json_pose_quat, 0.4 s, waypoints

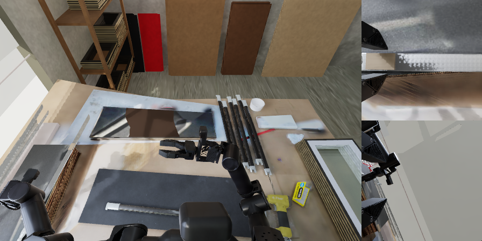R 397 172 465, -4 99 13, 92 9 -38, 61. L 198 840 148, 5 15 -99, -3 -99 -15, 41. Camera -45 55 1185, 65 3 -76, 5 -100 0
{"right": {"position": [0.397, 0.172, 0.465], "rotation": [0.632, -0.540, -0.379, -0.406], "gripper": 0.061}, "left": {"position": [0.198, 0.840, 0.148], "rotation": [0.074, -0.997, 0.018, -0.023], "gripper": 0.041}}

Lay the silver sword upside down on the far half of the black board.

{"right": {"gripper": 0.062}, "left": {"position": [0.198, 0.843, 0.135], "gripper": 0.040}}
